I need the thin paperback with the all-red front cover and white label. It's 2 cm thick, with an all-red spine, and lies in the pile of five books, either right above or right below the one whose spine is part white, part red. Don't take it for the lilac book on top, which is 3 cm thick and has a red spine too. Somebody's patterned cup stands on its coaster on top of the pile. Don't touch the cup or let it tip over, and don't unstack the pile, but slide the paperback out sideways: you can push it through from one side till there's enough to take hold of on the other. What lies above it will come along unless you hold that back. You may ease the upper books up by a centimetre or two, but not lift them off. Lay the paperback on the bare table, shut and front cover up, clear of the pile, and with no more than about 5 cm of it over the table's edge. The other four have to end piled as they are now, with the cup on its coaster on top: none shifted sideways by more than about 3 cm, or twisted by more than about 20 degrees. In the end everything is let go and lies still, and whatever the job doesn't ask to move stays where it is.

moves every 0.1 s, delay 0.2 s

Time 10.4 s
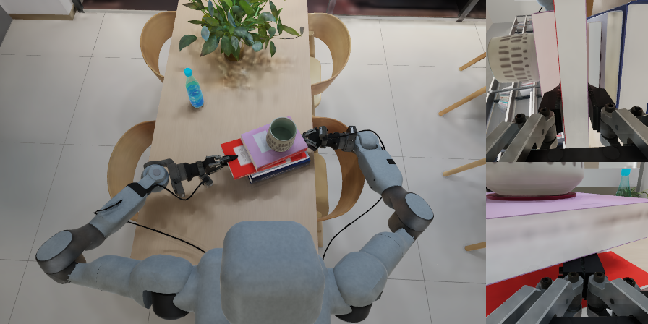C567 R539758385400498509509502600000e624729295 L491754360592515535486599495020e374713265

L490500500e496487498
L490501500500499502490e496487497
L489501499
L490501499
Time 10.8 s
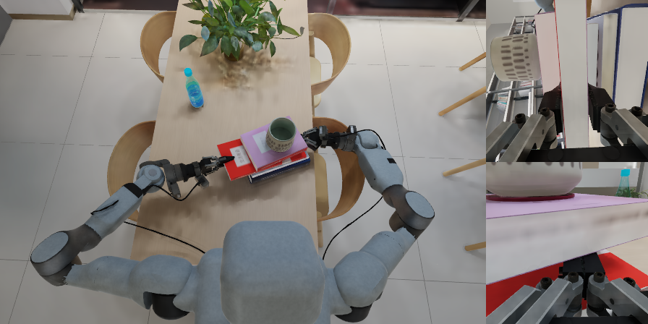C567 R539758385400498509509502600000e624727296 L489754359592516535484599495020e373710264

L493501500
L496502501
L497502501
L497502501
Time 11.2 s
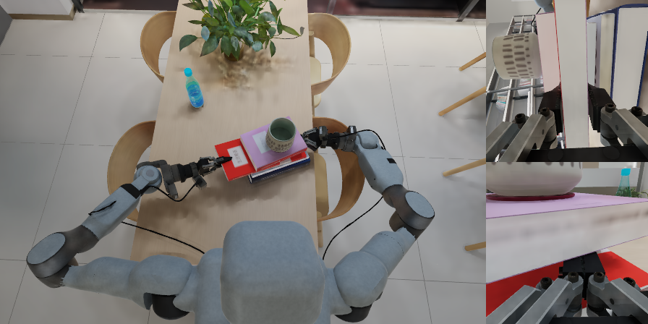C567 R539758385400498509509502600000e624727296 L487753359592517535484599495020e372708263

L497502501
L497502501
L497502501
L498501501
L498501501
L491500499500500502490
L485498496499500504490
L475495493499499505490
L468494490499500505490
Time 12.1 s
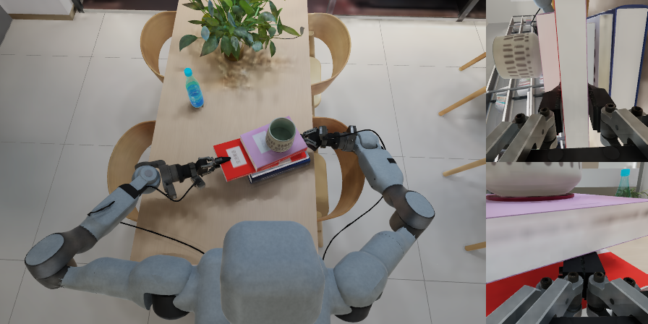C567 R539758385400498509509502600000e624727296 L484753358592519535482598494020e371706261

L478497494499500504490
L478499494
L471499490
L477500493
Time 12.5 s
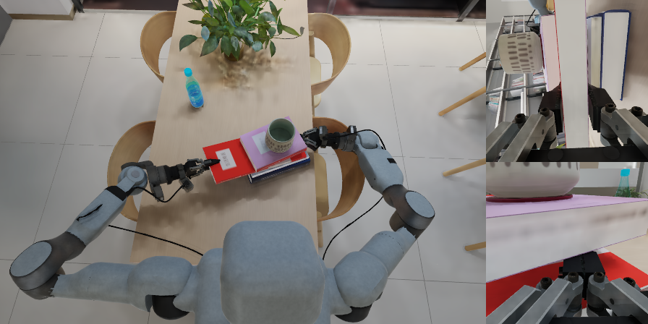C567 R539758385400498509509502600000e624727296 L475751354591523535478597493020e370698255

L478501494
L472502490499500501490
L478502494
L482509496
